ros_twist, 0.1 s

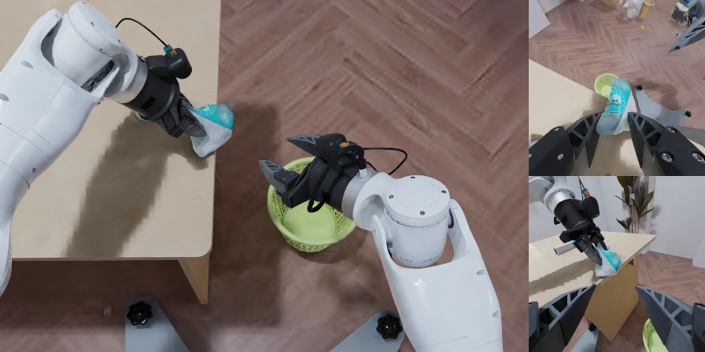R 464 -16 77, 58 70 -41, 70 -69 -18, 65. L 531 131 49, 9 -51 -85, -87 -45 17, 35. Camera 82 -4 818, 42 2 -91, 4 -100 0

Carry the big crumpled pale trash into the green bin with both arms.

right_twist: {linear: {x: -0.018, y: 0.055, z: -0.003}, angular: {x: -0.08, y: 0.18, z: 0.42}}
right_gripper: {position: 0.064}
left_twist: {linear: {x: -0.030, y: 0.014, z: -0.003}, angular: {x: -0.01, y: 0.00, z: -0.32}}
left_gripper: {position: 0.000}
